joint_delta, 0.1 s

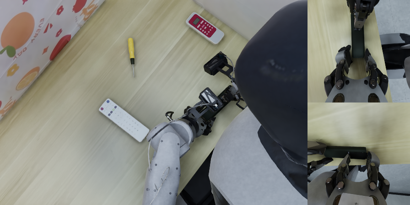R joints -104 -55 64 -130 -71 44 82, 192 -173 24, 14 8 -99, -4 -100 -9, 51. L joints 77 -67 -36 -102 79 -40 -36, 198 -69 22, -4 -71 -70, -100 6 0, 37. Camera 151 215 1206, 16 -16 -97, -71 -71 0

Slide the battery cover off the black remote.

R500505501507492505508493 L499502500501503502491485
